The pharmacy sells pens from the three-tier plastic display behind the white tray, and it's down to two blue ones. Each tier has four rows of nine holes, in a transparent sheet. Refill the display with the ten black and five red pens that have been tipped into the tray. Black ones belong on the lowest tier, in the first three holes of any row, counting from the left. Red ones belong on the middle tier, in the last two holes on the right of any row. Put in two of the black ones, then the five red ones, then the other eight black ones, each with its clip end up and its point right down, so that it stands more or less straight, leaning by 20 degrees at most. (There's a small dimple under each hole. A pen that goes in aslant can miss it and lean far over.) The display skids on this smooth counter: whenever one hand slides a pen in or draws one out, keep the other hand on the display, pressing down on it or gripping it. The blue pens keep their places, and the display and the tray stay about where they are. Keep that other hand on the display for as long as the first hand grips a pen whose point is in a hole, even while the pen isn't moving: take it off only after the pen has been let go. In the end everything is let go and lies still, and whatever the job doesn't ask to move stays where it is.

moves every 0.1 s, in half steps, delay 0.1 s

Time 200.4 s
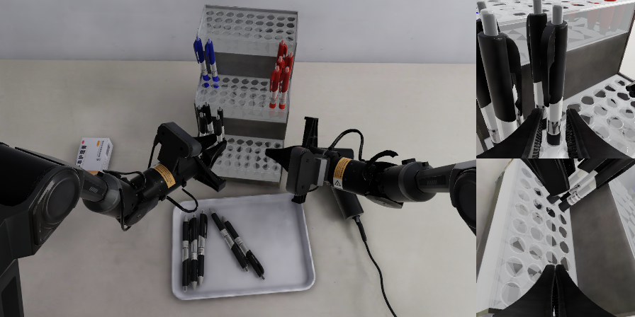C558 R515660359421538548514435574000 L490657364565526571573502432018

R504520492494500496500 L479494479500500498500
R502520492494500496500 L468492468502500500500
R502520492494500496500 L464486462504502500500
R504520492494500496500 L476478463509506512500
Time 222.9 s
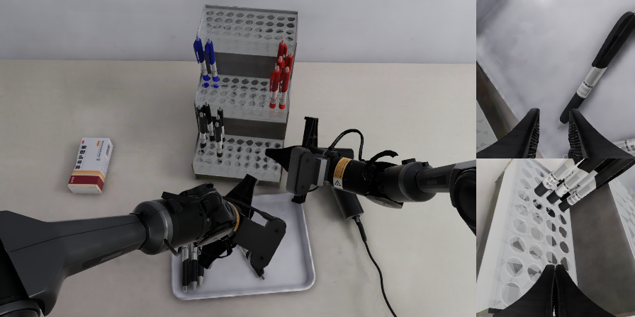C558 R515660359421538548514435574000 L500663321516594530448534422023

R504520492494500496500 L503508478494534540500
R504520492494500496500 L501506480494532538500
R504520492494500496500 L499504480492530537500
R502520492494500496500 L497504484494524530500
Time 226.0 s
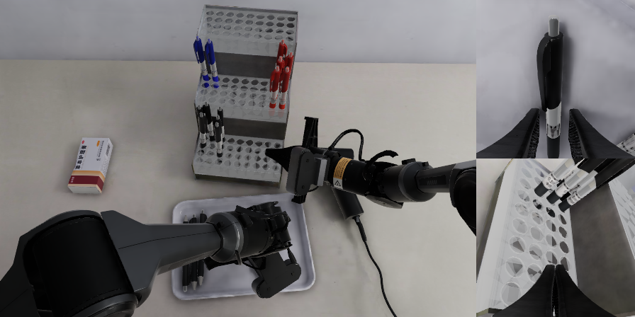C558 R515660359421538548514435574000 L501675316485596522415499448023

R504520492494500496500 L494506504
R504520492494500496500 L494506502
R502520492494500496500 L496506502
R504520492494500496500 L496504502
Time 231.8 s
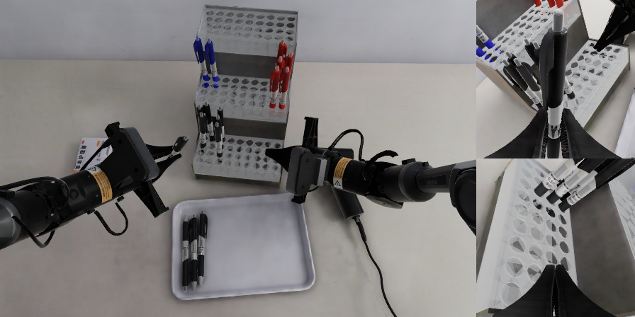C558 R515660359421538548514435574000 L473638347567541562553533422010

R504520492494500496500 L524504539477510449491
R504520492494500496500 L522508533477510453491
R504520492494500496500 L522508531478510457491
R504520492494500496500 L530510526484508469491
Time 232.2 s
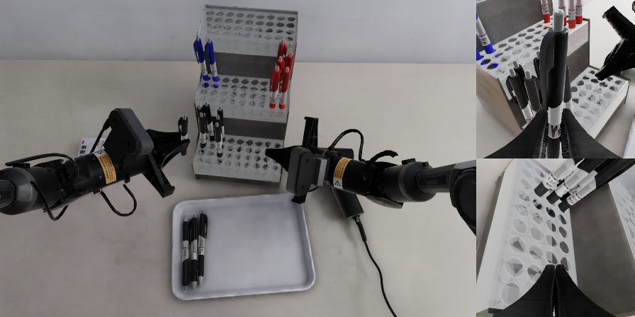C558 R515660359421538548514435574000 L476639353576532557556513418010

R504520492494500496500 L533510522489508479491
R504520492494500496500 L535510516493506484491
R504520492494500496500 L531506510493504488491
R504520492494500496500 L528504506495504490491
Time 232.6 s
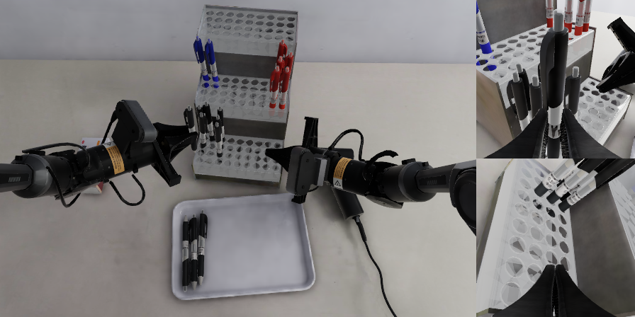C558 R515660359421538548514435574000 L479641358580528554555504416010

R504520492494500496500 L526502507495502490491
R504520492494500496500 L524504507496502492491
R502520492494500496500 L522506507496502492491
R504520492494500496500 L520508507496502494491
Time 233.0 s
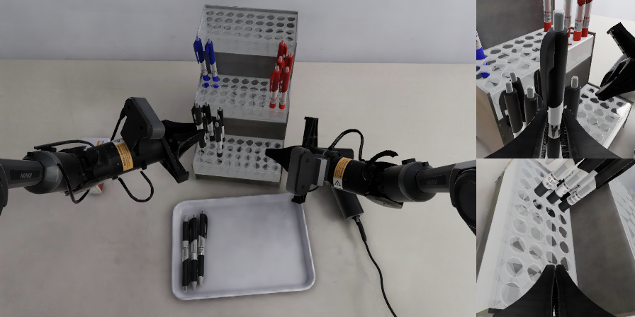C558 R515660359421538548514435574000 L483641360581527553554503416010

R504520492494500496500 L518508505496500494491
R504520492494500496500 L514506501496500496491
R504520492494500496500 L510506499
R504520492494500496500 L506506498
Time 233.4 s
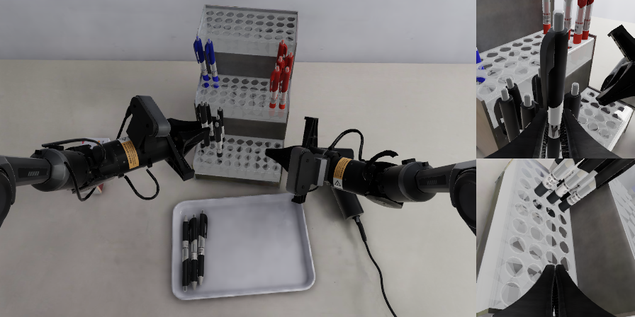C558 R515660359421538548514435574000 L485642360581526553554503416010

R504520492494500496500 L506506498
R504520492494500496500 L506504498496502494491
R504520492494500496500 L506504498
R504520492494500496500 L506502498
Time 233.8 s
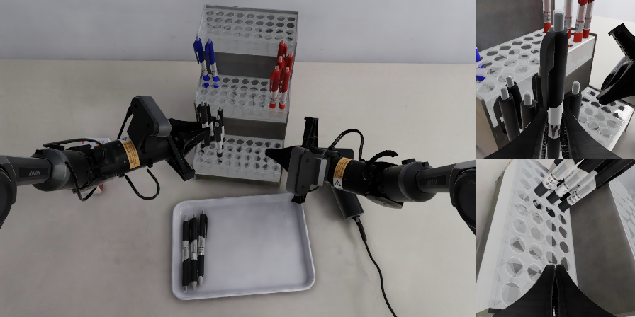C558 R515660359421538548514435574000 L485642361581527553554501416010

R502520492494500496500 L506500496
R504520492494500496500 L504498496
R504520492494500496500 L502498498
R504520492494500496500
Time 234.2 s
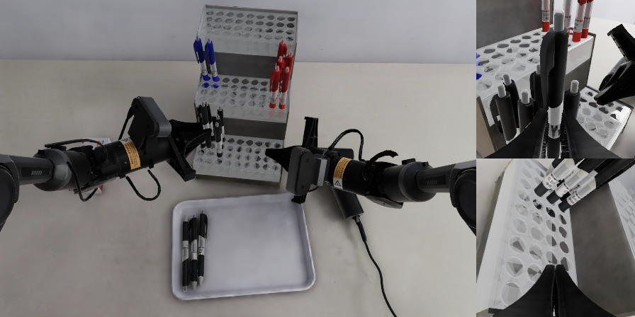C558 R515660359421538548514435574000 L485642360581526552554500416010

R504520492494500496500
R504520492494500496500
R504520492494500496500 L498506500
R504520492494500496500 L498514498
R504520492494500496500 L498522498
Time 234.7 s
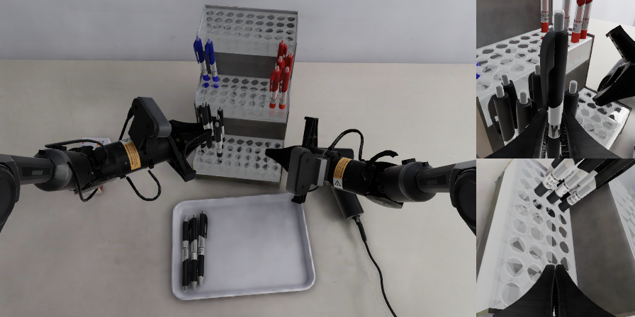C558 R515660359421538548514435574000 L485643360582525552554499416010

R502520492494500496500 L498526500
R504520492494500496500 L498532500
R504520492494500496500 L496534500
R504520492494500496500 L496536498
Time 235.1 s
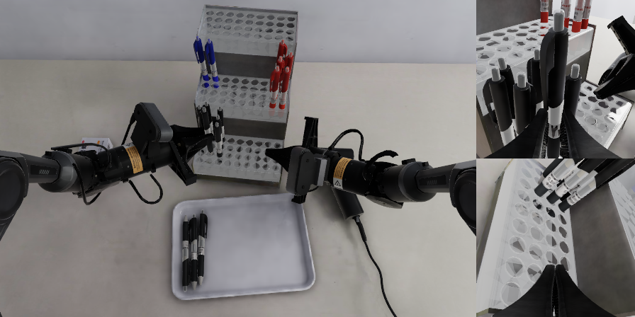C558 R515660359421538548514435574000 L485648360582525551553499415010

R504520492494500496500 L496532498500500504491
R504520492494500496500 L498528498
R504520492494500496500 L498524498
R504520492494500496500 L498520498
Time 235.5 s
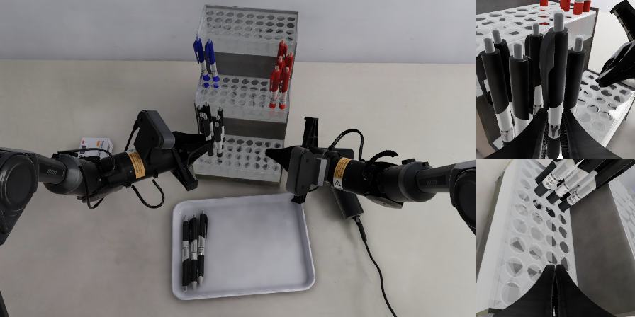C558 R515660359421538548514435574000 L485652360582526551553499415010

R504520492494500496500 L498518500
R504520492494500496500 L498518500
R504520492494500496500 L498518500
R504520492494500496500 L498512500
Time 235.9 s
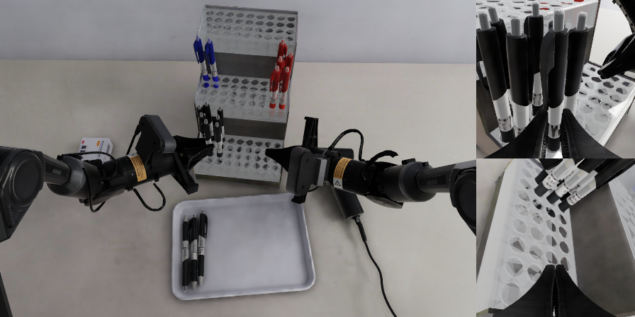C558 R515660359421538548514435574000 L485655360582527551553498415010

R504520492494500496500 L498506500
R504520492494500496500 L498504500
R504520492494500496500
R504520492494500496500
R504520492494500496500
R502520492494500496500
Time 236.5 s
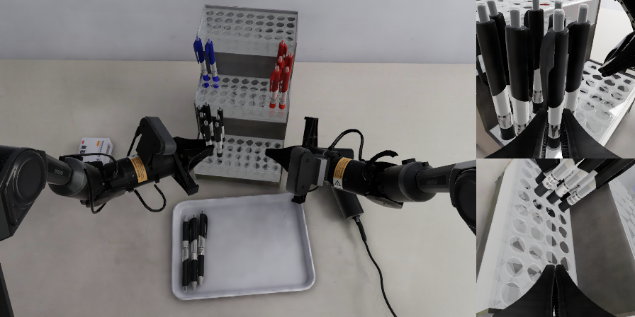C558 R515660359421538548514435574000 L485656360582526551553499415010

R504520492494500496500
R504520492494500496500
R502520492494500496500
R504520492494500496500
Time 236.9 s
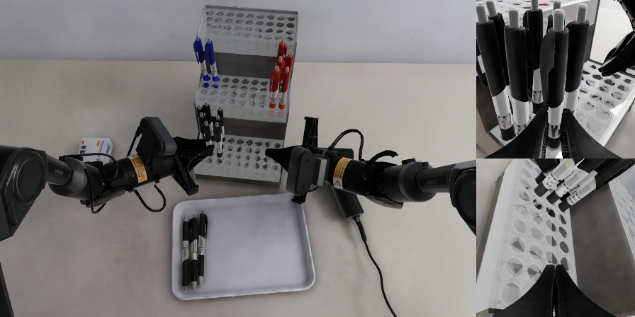C558 R515660359421538548514435574000 L485656360582526551553500415010

R504520492494500496500
R504520492494500496500
R504520492494500496500
R502520492494500496500 L500502498500498500514
R504520492494500496500 L500502498500498500508
R504520492494500496500 L500502498500500500505
R504520492494500496500
R504520492494500496500
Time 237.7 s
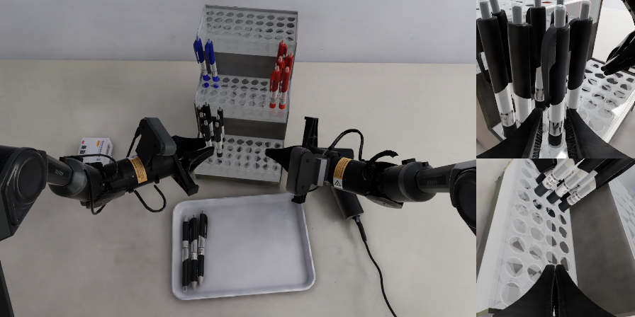C558 R515660359421538548514435574000 L485656360581526552554500416018

R504520492494500496500
R504520492494500496500 L487496491
R504520492494500496500 L473492481
R502520492494500496500 L458490474
R504520492494500496500 L449484475502498502500
R504520492494500496500 L449488485499492510500
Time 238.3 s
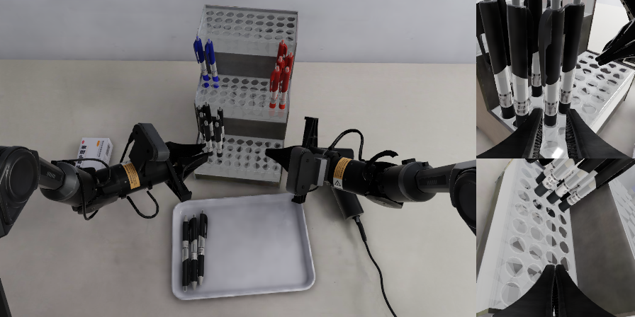C558 R515660359421538548514435574000 L481657357581528551554498416018

R502520492494500496500 L454494493495484516500
R504520492494500496500 L458504504489476525500
R504520492494500496500 L457514510484468529500
R504520492494500496500 L455516511482464529500
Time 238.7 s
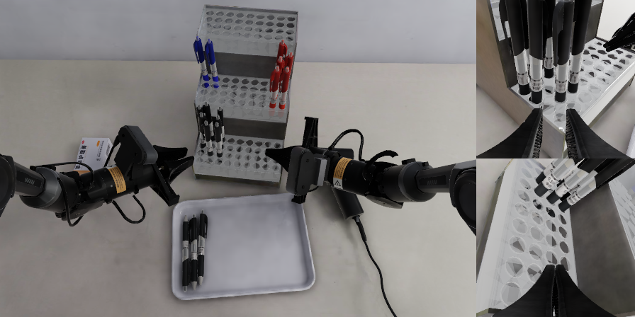C558 R515660359421538548514435574000 L474657355574537556560501420018

R502520492494500496500 L454516505477462527500
R504520492494500496500 L452516497475462523500
R504520492494500496500 L449514489475462523500
R504520492494500496500 L451514487473462522500
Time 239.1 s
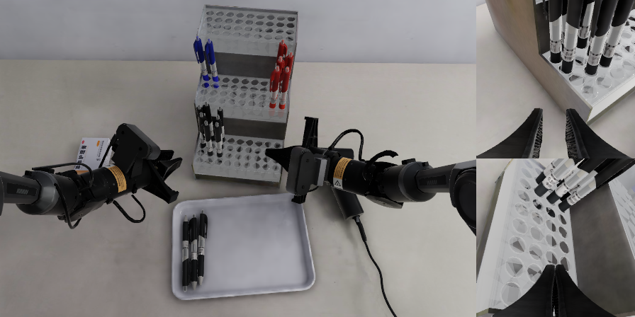C558 R515660359421538548514435574000 L467660355555555563574503433018

R502520492494500496500 L455516484473460520500
R502520492494500496500 L461518486471460518500
R504520492494500496500 L467520488469462518500
R504520492494500496500 L477516485467462516500
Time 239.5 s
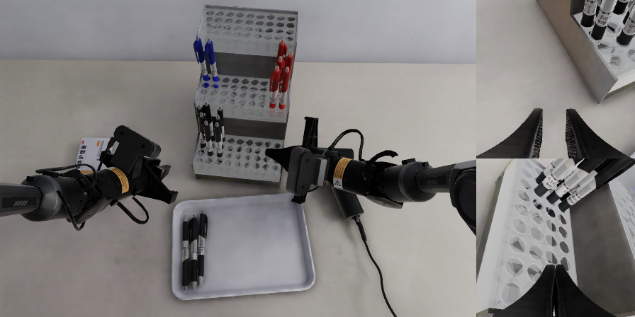C558 R515660359421538548514435574000 L460665352532572561586504450018

R504520492494500496500 L483510483467464514500
R504520492494500496500 L490504472467464510500
R502520492494500496500 L494502464465464510500
R504520492494500496500 L503500454462466508500
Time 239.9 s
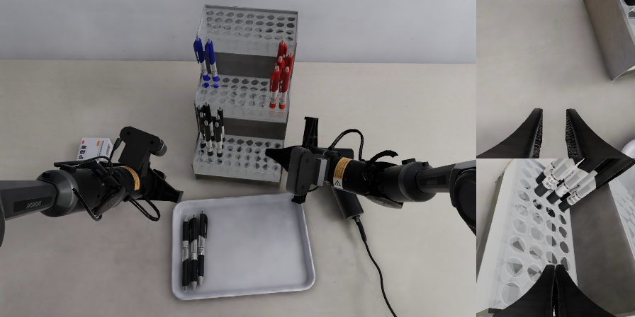C558 R515660359421538548514435574000 L458667348516584552593504464018

R504520492494500496500 L509498443462470506500
R504520492494500496500 L519496439460472506500
R504520492494500496500 L524494437460474504500
R504520492494500496500 L533492444458474502500
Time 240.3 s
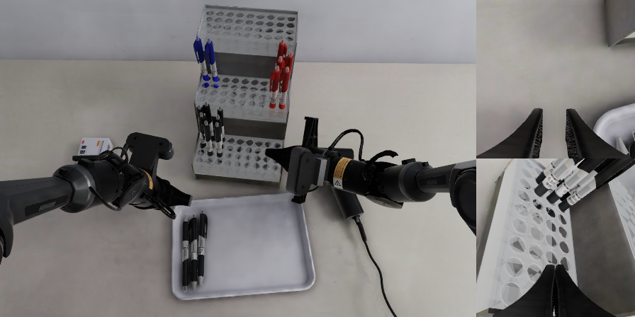C558 R515660359421538548514435574000 L461668337504595532598503480018

R504520492494500496500 L541494448456474502500
R504520492494500496500 L549496447454476503500
R504520492494500496500 L553496443452478503500
R504520492494500496500 L555492441452482501500
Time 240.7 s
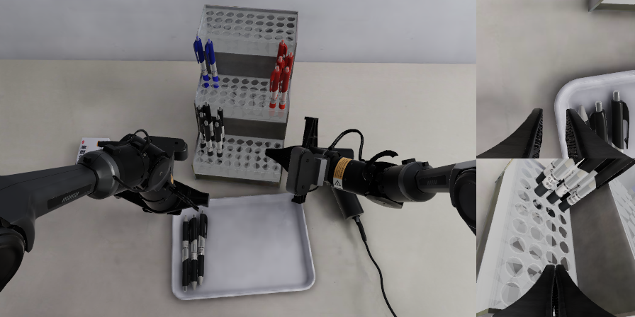C558 R515660359421538548514435574000 L469667330500600510600500492018

R504520492494500496500 L551490443456484500500
R504520492494500496500 L543488449464488500500
R504520492494500496500 L534486456470492502500
R504520492494500496500 L528486464476494501500
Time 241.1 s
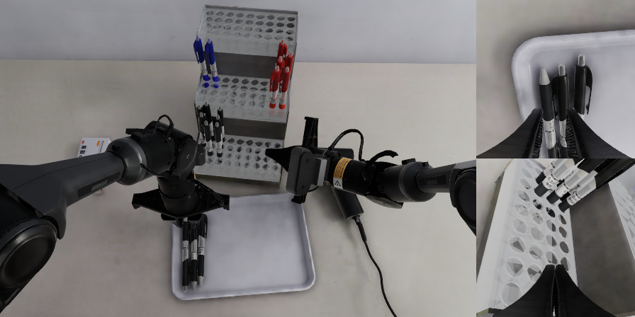C558 R515660359421538548514435574000 L477666322500599489600499498018

R504520492494500496500 L522488471480496501500
R504520492494500496500 L519490475484496501500
R504520492494500496500 L515490479486496501500
R502520492494500496500 L513490481486496501500
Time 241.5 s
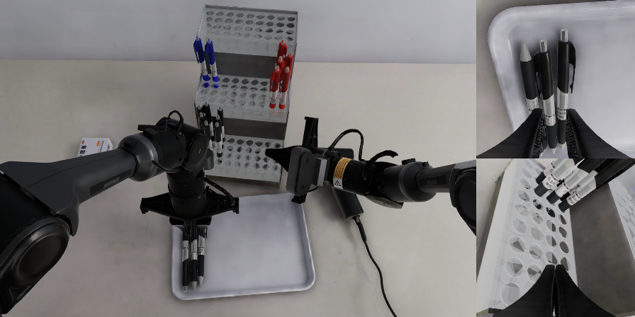C558 R515660359421538548514435574000 L480665319501598481600499499018

R504520492494500496500 L513490481488496501500
R504520492494500496500 L513490481488496501500
R504520492494500496500 L511490483488498501500
R504520492494500496500 L507492488492498500500
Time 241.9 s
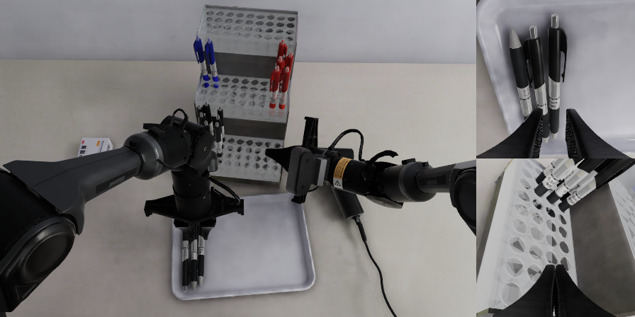C558 R515660359421538548514435574000 L482664317501597477600499500018

R504520492494500496500 L504494492494498502500
R504520492494500496500 L502494494
R504520492494500496500 L502494494
R504520492494500496500 L500494496
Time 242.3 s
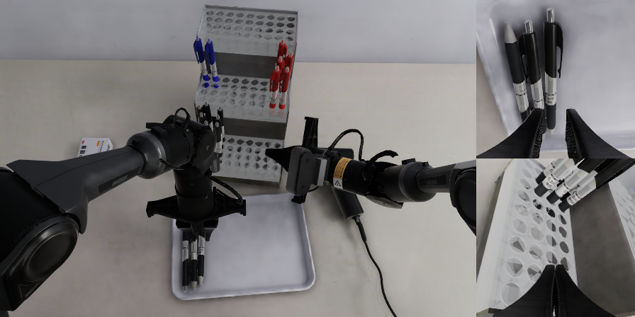C558 R515660359421538548514435574000 L482664316501597475600499501018

R504520492494500496500 L500496496
R504520492494500496500
R504520492494500496500
R504520492494500496500
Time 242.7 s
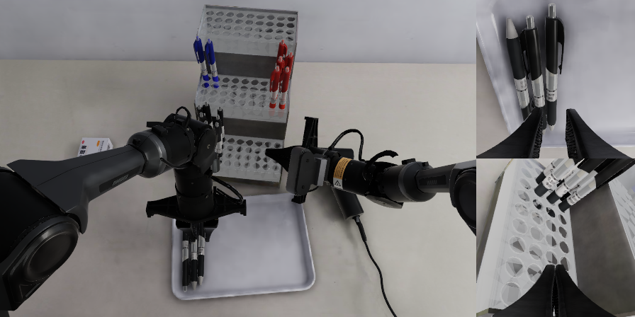C558 R515660359421538548514435574000 L482664316500597474600500501018

R502520492494500496500
R504520492494500496500
R504520492494500496500
R504520492494500496500
R504520492494500496500 L500520500494500498500
R504520492494500496500 L502536500488500499500
R504520492494500496500 L502542500486500499500
R504520492494500496500 L500526502492500498500
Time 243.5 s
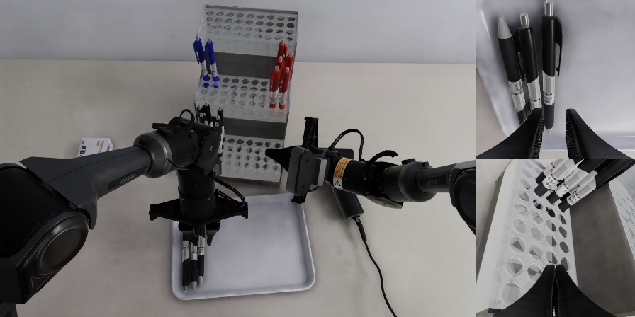C558 R515660359421538548514435574000 L483668315500595469600500502018

R504520492494500496500 L496520502
R504520492494500496500 L496518502498500498500
R504520492494500496500 L496522502
R504520492494500496500 L496524502
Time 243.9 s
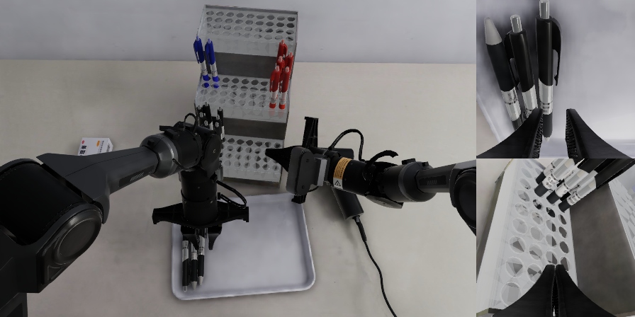C558 R515660359421538548514435574000 L483671314500594466600501502018

R504520492494500496500 L496518504500500498500
R504520492494500496500 L496518500
R504520492494500496500 L496520498
R504520492494500496500 L496522498
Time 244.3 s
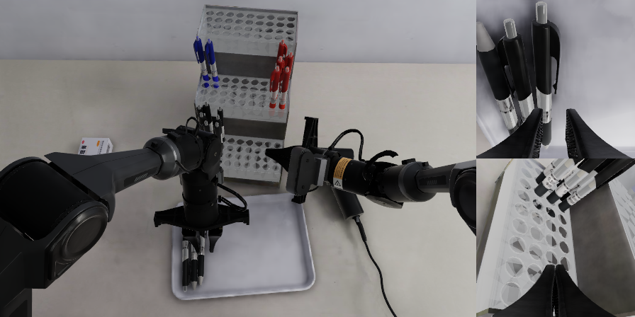C558 R515660359421538548514435574000 L483673314500594465600500502018

R504520492494500496500 L496518500
R504520492494500496500 L494516498
R504520492494500496500 L494516498
R504520492494500496500 L494516498
R502520492494500496500 L494516498
R504520492494500496500 L494516498
R504520492494500496500 L496516498
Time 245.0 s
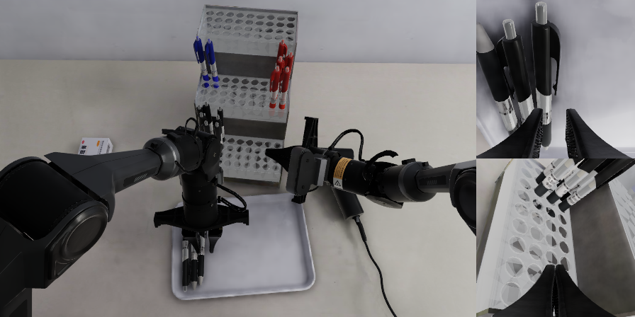C558 R515660359421538548514435574000 L483673314501594465600500502018

R502520492494500496500 L496516498
R504520492494500496500 L494516498
R504520492494500496500 L494516498
R504520492494500496500 L496516498
R504520492494500496500 L496516498
R504520492494500496500 L496516498
R504520492494500496500 L494516498
R504520492494500496500 L494516498500500500510
R504520492494500496500 L494516498500500500510
R504520492494500496500 L494516498500500502506
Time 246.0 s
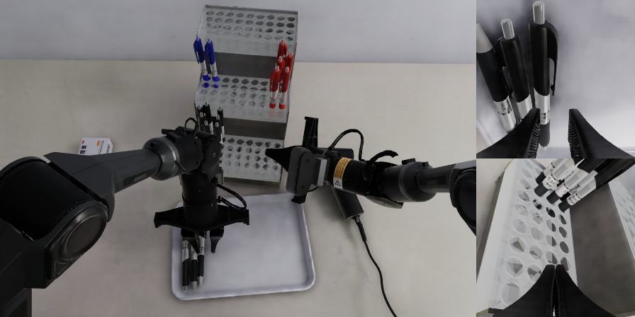C558 R515660359421538548514435574000 L484673314501594465600499502024

R504520492494500496500 L494514498
R504520492494500496500 L494512498
R504520492494500496500
R504520492494500496500 L501472510502502500500
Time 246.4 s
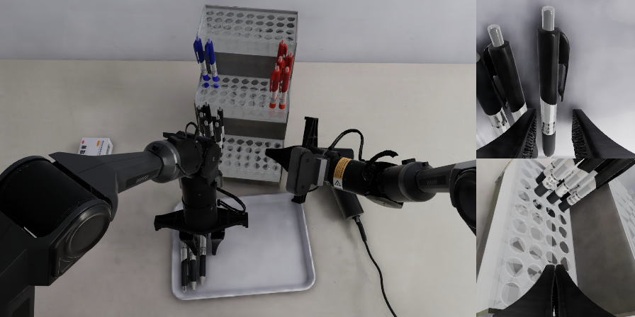C558 R515660359421538548514435574000 L483676313501594465600500503027

R504520492494500496500 L501446516504500498500
R504520492494500496500 L499428512510498493486
R504520492494500496500 L496414508516496491486
R502520492494500496500 L496434504514496493493
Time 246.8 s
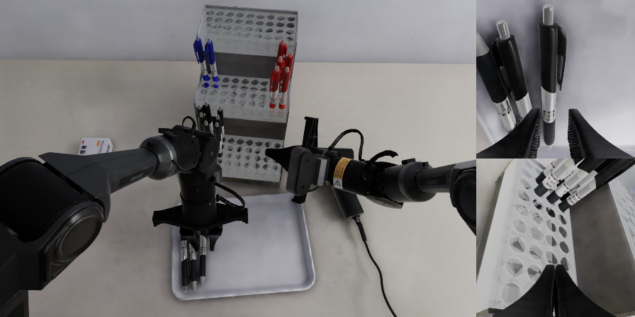C558 R515660359421538548514435574000 L483669315504595469600497503015

R504520492494500496500 L496458500508496496500
R504520492494500496500 L496476502
R504520492494500496500 L498480504
R504520492494500496500 L500480506
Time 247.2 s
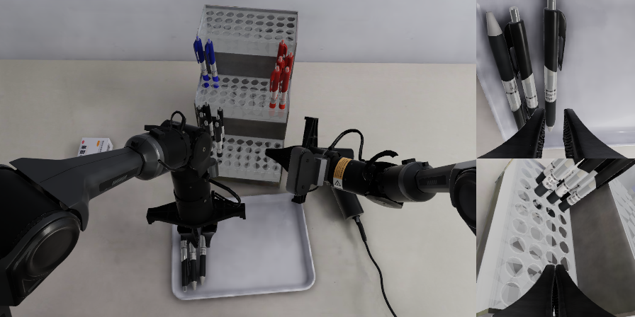C558 R515660359421538548514435574000 L483666314505596471600496503014

R504520492494500496500 L500480506
R504520492494500496500 L500484506
R504520492494500496500 L500490504
R504520492494500496500 L500494502
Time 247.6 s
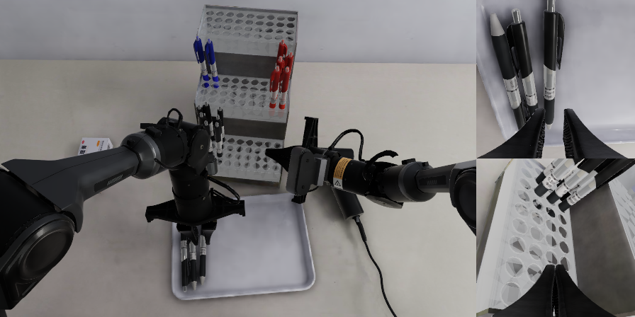C558 R515660359421538548514435574000 L483664315506596473600495504014

R502520492494500496500 L500496500
R504520492494500496500
R504520492494500496500
R504520492494500496500
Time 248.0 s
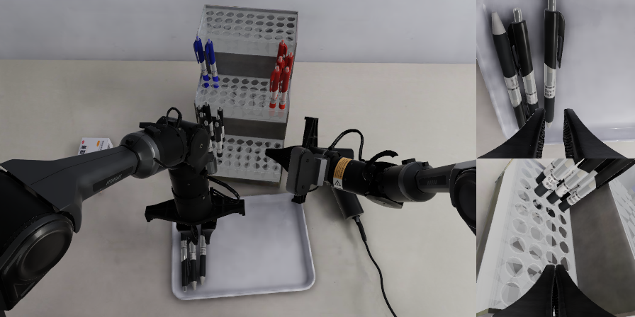C558 R515660359421538548514435574000 L483664315506596472600495504014

R504520492494500496500
R504520492494500496500 L498518502494498504500
R504520492494500496500 L498534504490496507500
R504520492494500496500 L496546502488496507500
R504520492494500496500 L496538498490498505500
R502520492494500496500 L498532496492498504505
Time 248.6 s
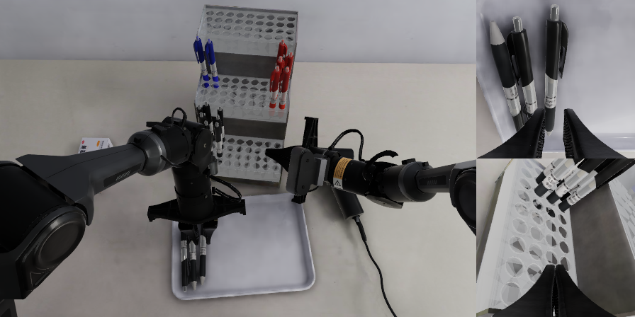C558 R515660359421538548514435574000 L482668315504595469600498506014

R504520492494500496500 L500528496494498502505
R504520492494500496500 L500530494
R504520492494500496500 L502530494
R502520492494500496500 L502526496
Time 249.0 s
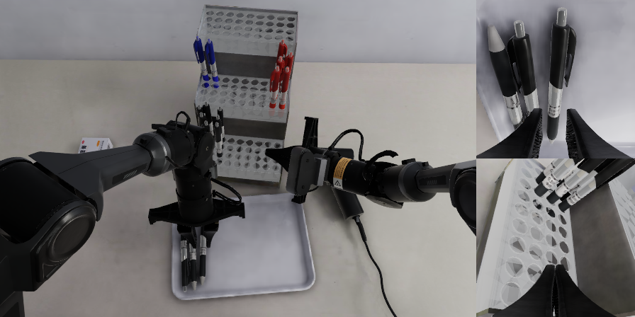C558 R515660359421538548514435574000 L482671315503594467600499506019

R504520492494500496500 L502526494
R504520492494500496500 L501528490
R504520492494500496500 L503530488
R504520492494500496500 L503526490
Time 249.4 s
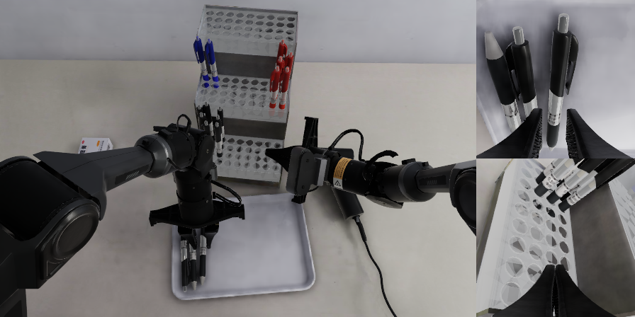C558 R515660359421538548514435574000 L482673315503594467600500507019

R504520492494500496500 L503522490
R504520492494500496500 L504518492
R504520492494500496500 L504516492
R504520492494500496500 L504514492
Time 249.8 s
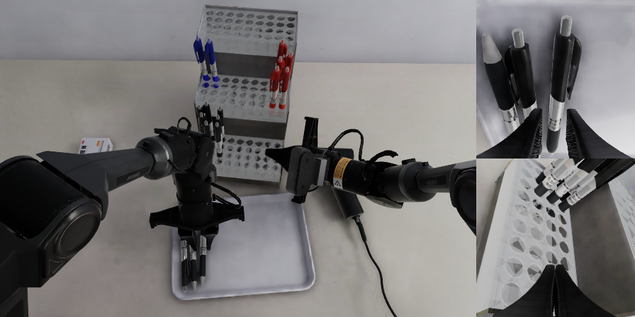C558 R515660359421538548514435574000 L482674315503594467600500507019

R504520492494500496500 L504514492
R504520492494500496500 L504512492
R504520492494500496500 L502508496
R504520492494500496500 L502504498
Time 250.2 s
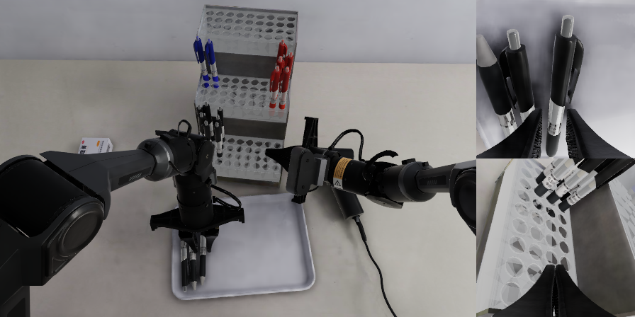C558 R515660359421538548514435574000 L482675314503594467600499508019

R504520492494500496500
R504520492494500496500
R504520492494500496500
R504520492494500496500
R504520492494500496500
R504520492494500496500 L500500500500500500481
R504520492494500496500 L500500500500500502481
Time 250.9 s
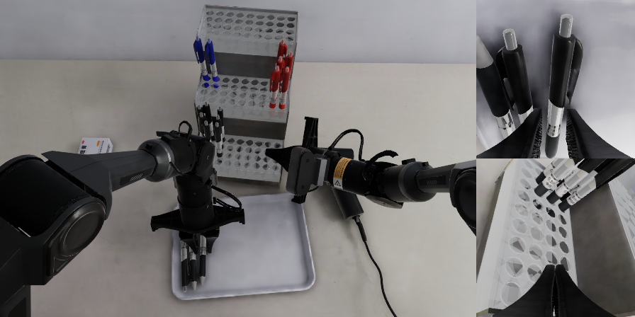C558 R515660359421538548514435574000 L482676314503594466600499508010

R502520492494500496500 L500500500500500500491
R504520492494500496500 L500500500500500500491
R504520492494500496500 L498500500500500500491
R504520492494500496500 L498486500
R504520492494500496500 L500472500
R504520492494500496500 L498452500
R504520492494500496500 L498434500
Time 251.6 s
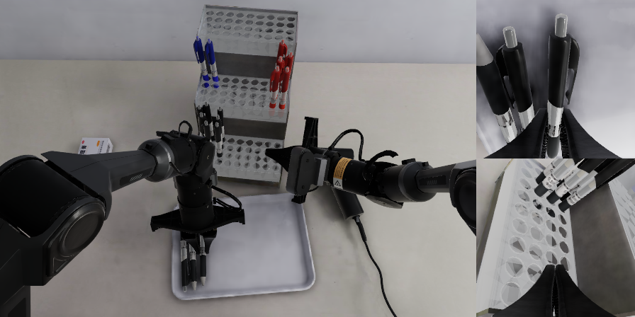C558 R515660359421538548514435574000 L482674314503594466600499507010

R504520492494500496500 L500446504
R504520492494500496500 L498466504
R504520492494500496500 L496482504
R504520492494500496500 L496484504
